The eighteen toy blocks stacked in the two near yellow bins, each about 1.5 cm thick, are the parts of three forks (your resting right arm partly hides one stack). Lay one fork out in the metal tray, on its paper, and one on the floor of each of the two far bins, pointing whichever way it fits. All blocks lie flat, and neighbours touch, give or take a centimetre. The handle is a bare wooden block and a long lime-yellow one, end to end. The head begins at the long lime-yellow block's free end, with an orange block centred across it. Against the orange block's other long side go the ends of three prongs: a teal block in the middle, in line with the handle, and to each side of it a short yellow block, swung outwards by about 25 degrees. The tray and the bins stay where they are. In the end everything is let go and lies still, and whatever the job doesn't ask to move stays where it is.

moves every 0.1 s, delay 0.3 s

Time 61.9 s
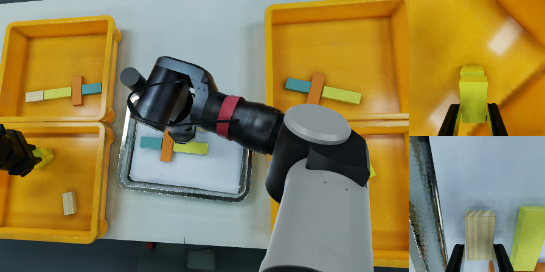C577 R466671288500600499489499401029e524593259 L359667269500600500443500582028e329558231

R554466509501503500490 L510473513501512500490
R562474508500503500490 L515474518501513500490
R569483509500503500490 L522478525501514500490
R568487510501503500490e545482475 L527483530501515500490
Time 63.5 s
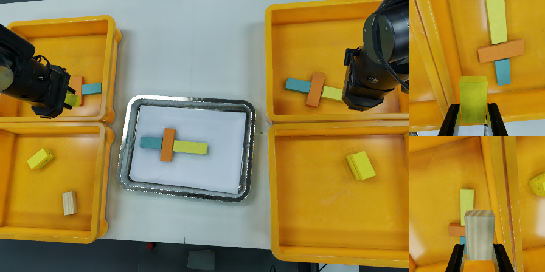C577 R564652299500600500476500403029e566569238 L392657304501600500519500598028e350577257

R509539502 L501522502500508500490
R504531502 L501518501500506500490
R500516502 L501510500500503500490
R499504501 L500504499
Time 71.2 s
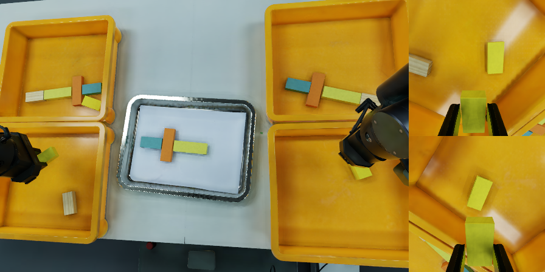C577 R553652276501600499436500424028e573563222 L382657265499600499448500585028e334571231

R457501543501472501490 L571500503501508499490
R465513536500474500490 L570505502500508499490
R471523530501476500490 L567509502500508499490
R481533518500478500490 L557517501500507499490
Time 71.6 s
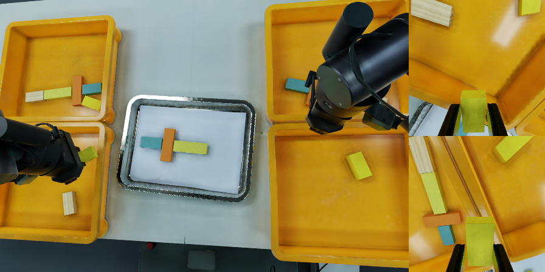C577 R536652293500600500474500403028e565574236 L410657265499600500457500590028e350591240

R487538513500479500490 L547523501500506500490
R495534505500483500490 L528526501500505500490e525506512
R497527502500487500490 L516525501500504500490e513501508
R500514501500493499490 L503515501
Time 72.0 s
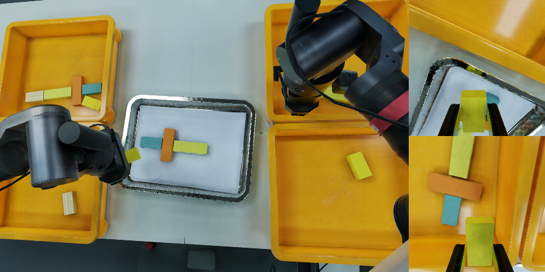C577 R529666301500600500507500400028e556582244 L431665265500600500466500594028e367601247

R499504501 L502504499
R500499502
hold
hold
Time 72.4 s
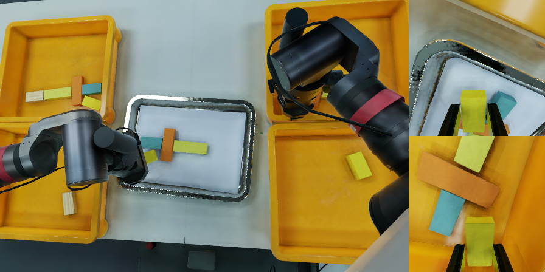C577 R529671301500600500516500401028e553585246 L433670265499600500468500595028e371602249

R499503501 L499503499
R498507500 L498507498501499499490
R498511500 L497511497
R499513500 L497512498
R501511500 L499510500
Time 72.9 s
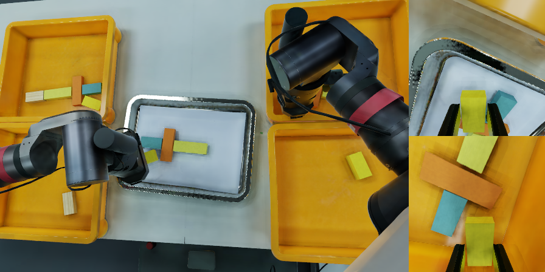C577 R528672301501600500516500401029e553585246 L434671265501600501468500595029e371602248

R502508501 L502508501
R503505502 L503505501
R502503502 L502503501
R501501501500501501514 L502501501500500500514
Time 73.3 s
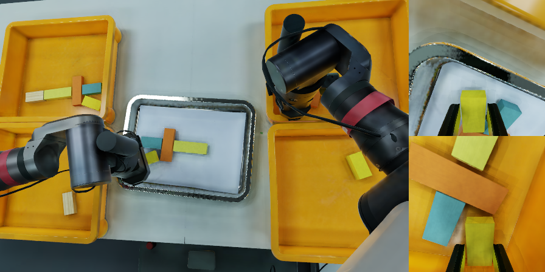C577 R529677301501600500516500401029e551587246 L433675265500600500467500594029e371603247

R500500501500501501508 L501501501500500500507e501497505
R501500500500500500505 L500501501500500500505e500497505
L498500501
hold
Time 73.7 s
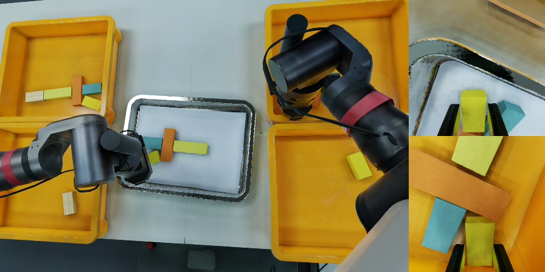C577 R529677302500600500515500401036e550587246 L434676265501600500467500594036e372603247

hold
R500495500 L499494500
R500490500 L500488500
R500479500500505501500 L498476500500508500500
R501470499500511501500 L496468499500516499500
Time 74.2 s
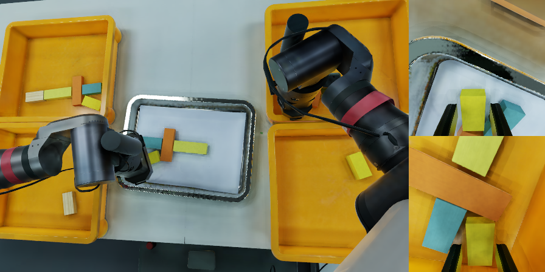C577 R529676302500600500516500401036e552586246 L434675265500600500467500594035e371601249

R505461495500518502500 L483465493501524498518
R508455491500523503500 L472465486501530497518
R518461484500524502519 L460475480500532498511
R524470477500523502519 L458483478500533497500
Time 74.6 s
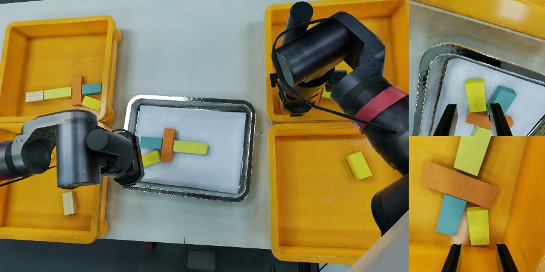C577 R530663300498600500495500400036e558581242 L429662262503600500494500600047e363595251

R533485465500526502511e526484459 L454491474499532498500
R538494461501528502500e525484451 L453494472499532498500
R541500455500529503500 L452499472498532498500
R542500456501530503500 L452501472498532499500
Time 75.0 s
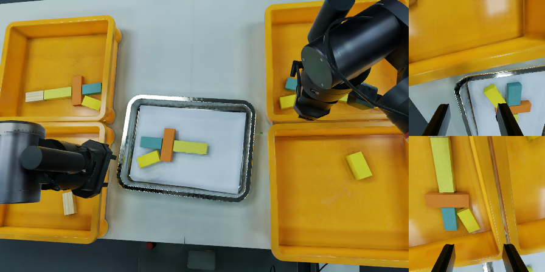C577 R540652290495600503458501409053e567572230 L412655254506600498542499591053e346579247

R543505455501531502500 L453505472498531499500
R542510455501530501500 L454509472497532499500
R534519462501527501500 L457518475497530500500
R527526470501524501500e493514466 L461525479497529500500
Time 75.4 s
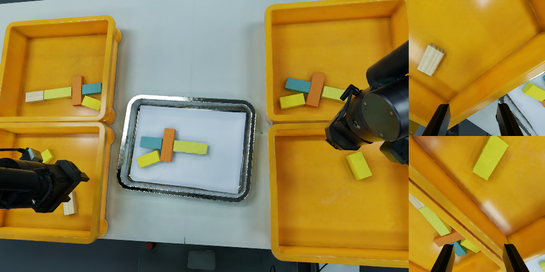C577 R557653273493599509423500436053e573566211 L393656243507599492580499559053e334564240

R516527482501519501500e490522478 L476527485497523500500
R507525492501515501500 L487527492498517500500e502518495
R501514498501508501500 L498516497499510499500e501514495
R500505500 L500505498
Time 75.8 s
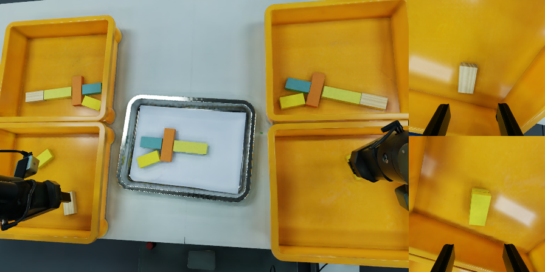C577 R566662263495599512408500461053e572566200 L380665237503599487596501527053e331558236

hold
hold
hold
hold
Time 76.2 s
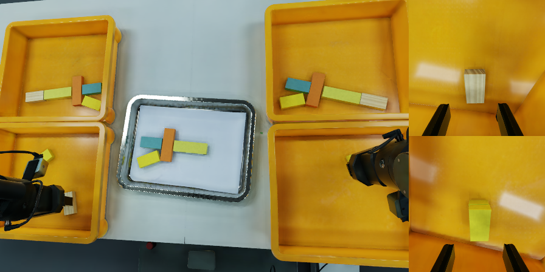C577 R566665262495599513406500467053e571570198 L380669236503599486598500519053e331562235

R499504501 L500504500
R499509501 L500509500
R498513501 L500513500
R498514501 L501515499
R498513501 L501514499
R499512501 L501512499
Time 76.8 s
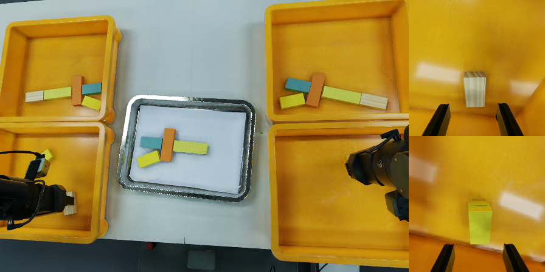C577 R566669263495599513405500467053e570572198 L380672236502599486598500519053e332564235

R499508501500500500491 L501508499500500500491
R499505501500500500491 L500505499500500500491
R500502500500500500460 L500503499500499500460
R500501500500500500460 L500502499500499500460
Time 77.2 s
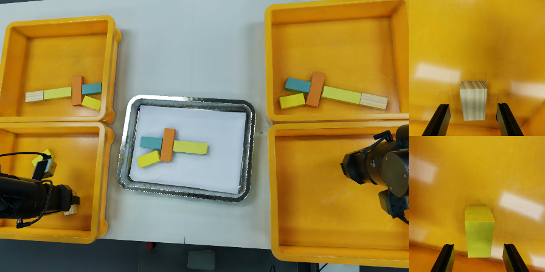C577 R565673263495599513405500468050e569575199 L380676236502599486598500519050e333567235

R501501500500500499468 L500501499500500500468
R501501499500500499473 L500501499500500500471
R499501499500500500473 L500501499500500500471
R499501498499500500473 L500501499500500500471
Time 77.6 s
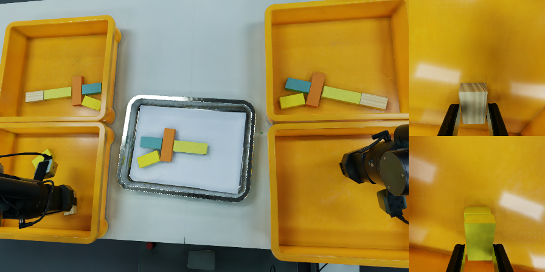C577 R566673264496599513405500467028e568576200 L380677236502599487598500519029e333568235

L500501499
L500501499
R499496499 L500495499
R500493499 L500490499
R501484500500498500490 L504477502500495500490
R500478502500497500490 L508468505500490500490
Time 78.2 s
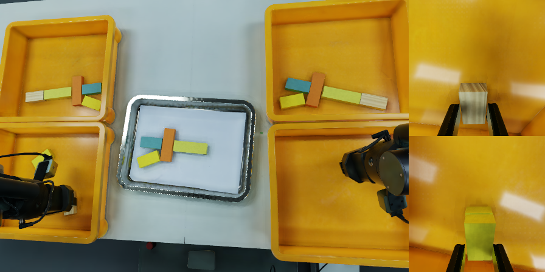C577 R565673263496599513405500467028e569574199 L381676236502599486598500519029e332566235

R497472508500495500490 L526465512500487499490
R494469514500494500490 L540465516501484500490
R489471526501493499490 L557473522501483499490
R484474535501492499490 L563481524501482499490
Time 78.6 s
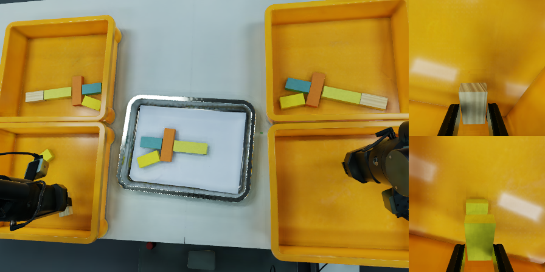C577 R564665264494599512407499464028e571571201 L385665237503599486595501532029e333565237

R479481544501491500490 L567489527501481498490e537555522
R477487547501491500490e493518539 L568493526501482498490e546555520
R476493549501491500490e487524541 L567497525500481499490
R475496550501491500490 L568498525500481499490
